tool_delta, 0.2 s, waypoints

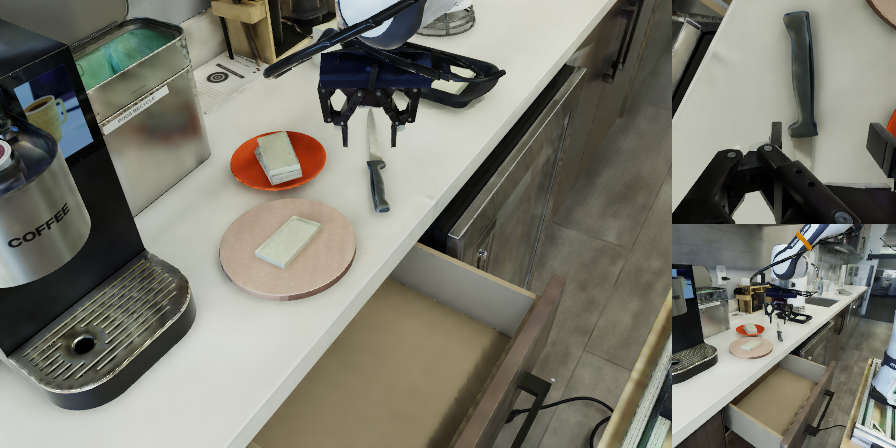R 26 520 735, 0 100 0, -100 0 6, 66. Camera 790, -3 68 73, 100 5 0

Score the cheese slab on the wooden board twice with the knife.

R504488496501500493499
